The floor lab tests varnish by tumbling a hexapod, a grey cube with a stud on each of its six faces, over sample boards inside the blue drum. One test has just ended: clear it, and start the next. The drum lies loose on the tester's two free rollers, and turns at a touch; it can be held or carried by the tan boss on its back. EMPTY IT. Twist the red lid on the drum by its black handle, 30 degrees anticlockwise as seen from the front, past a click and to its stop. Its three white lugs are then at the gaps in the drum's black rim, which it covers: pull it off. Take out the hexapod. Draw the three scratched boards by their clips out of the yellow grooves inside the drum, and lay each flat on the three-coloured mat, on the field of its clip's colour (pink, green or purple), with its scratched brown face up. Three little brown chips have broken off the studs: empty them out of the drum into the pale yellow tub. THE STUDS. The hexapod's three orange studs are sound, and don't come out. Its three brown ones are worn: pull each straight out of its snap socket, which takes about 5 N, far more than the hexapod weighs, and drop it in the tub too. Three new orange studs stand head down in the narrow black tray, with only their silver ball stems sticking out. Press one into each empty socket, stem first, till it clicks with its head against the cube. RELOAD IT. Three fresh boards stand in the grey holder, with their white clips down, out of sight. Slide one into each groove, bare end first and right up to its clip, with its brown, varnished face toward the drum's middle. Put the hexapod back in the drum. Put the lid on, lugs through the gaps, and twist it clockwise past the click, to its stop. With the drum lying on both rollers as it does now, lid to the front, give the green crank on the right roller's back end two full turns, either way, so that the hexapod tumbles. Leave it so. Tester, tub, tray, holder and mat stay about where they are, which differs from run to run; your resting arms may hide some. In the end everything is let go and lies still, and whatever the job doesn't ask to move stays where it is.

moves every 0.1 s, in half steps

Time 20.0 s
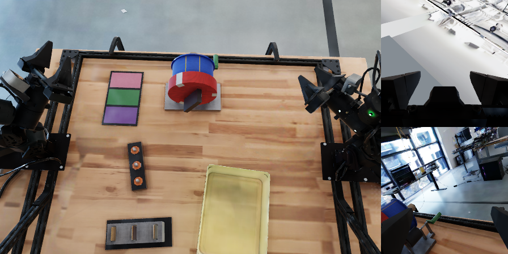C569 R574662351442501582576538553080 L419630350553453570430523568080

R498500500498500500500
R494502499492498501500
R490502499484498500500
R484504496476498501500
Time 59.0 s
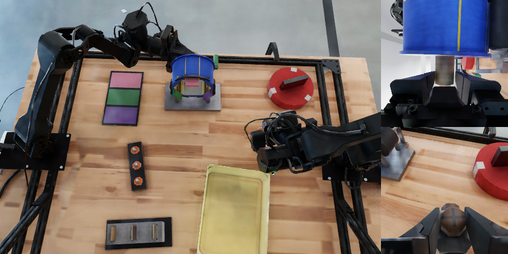C569 R553689326486568572598499520024 L498680378593500463500600501031

R492512517461500491490
R490512517461498491490
R490510515461498493490
R492510515461498493490
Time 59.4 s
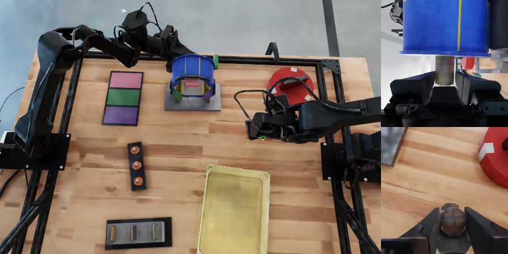C569 R551691329491586550598499520024 L498680378593500463500600501031

R492510517461498493490
R492512517461498493490
R492512517461498491490
R492512515461500491490
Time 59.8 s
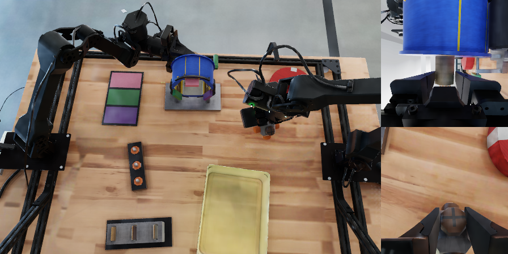C569 R550694332497597524598499520024 L498680378593500463500600501031

R492510515461500491490
R494510515461498493490
R494510517461498493490
R492510517461500493490
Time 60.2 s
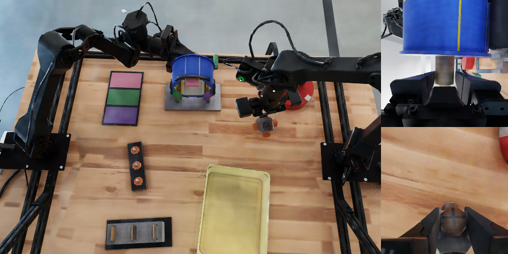C569 R549696335502600496598498519024 L498680378593500463500600501031

R492510515461500491490
R495506507476498495490
R497504506478498495490
R497506508476500495490
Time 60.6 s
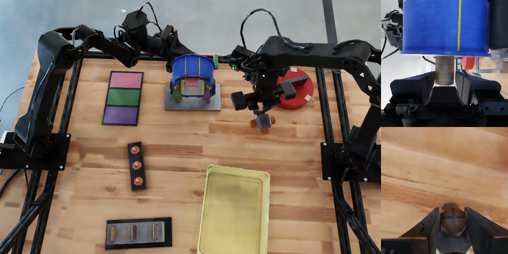C569 R548698337507597477598498520024 L498680378593500463500600501031

R494506513476500497490
R497502506486500498490
R498502504488500498490
R495502505484500498490
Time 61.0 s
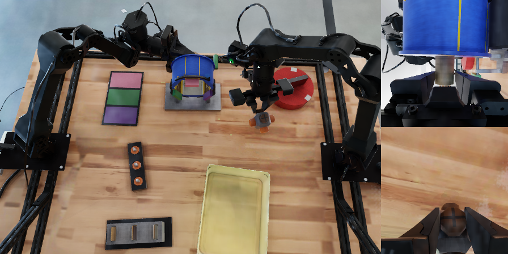C569 R548699338509594466598498520024 L498680378593500463500600501031

R495504507480498495490
R497504508482498496490
R497502506486500498490
R500500502494502499490
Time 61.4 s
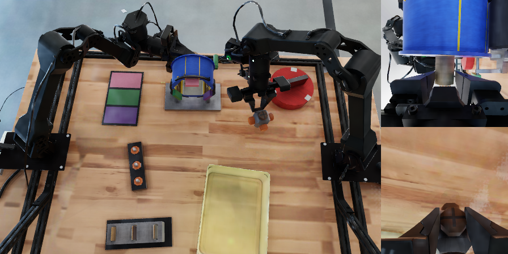C569 R547700339511589456598498520024 L498680378593500463500600501031

hold
hold
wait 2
R498512502
R498524504
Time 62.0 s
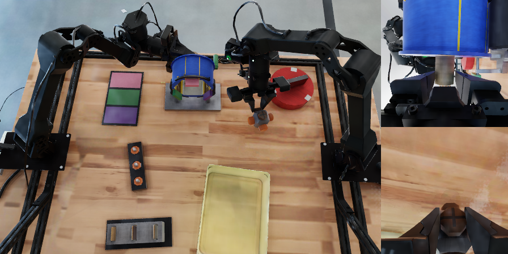C569 R547701339511589456598498520024 L498680378593500463500600501031

R500532502
R500532502
R500518502
R500506500
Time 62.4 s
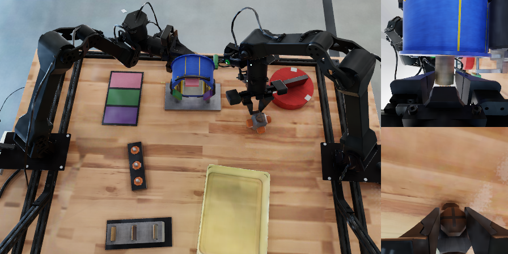C569 R547706339511589456598498520024 L498680378593500463500600501031

R500500500500500500521
R500500500500500500521
R500500500500498500518
hold
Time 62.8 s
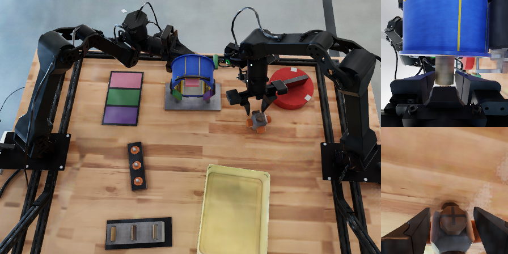C569 R547706339511589455598498520043 L498680378593500463500600501031

hold
hold
hold
R501498494516500504536
R501498490530502506536
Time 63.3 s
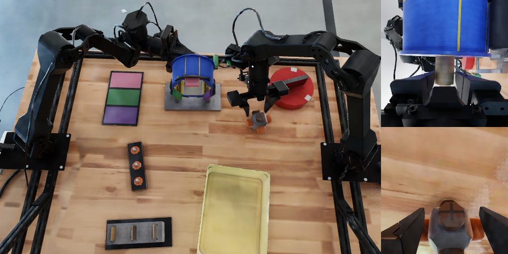C569 R547705338510591461598498520065 L498680378593500463500600501031

R500498488537502509524
R502498488537502509505
R504496486539500507500
R502496486539502507500
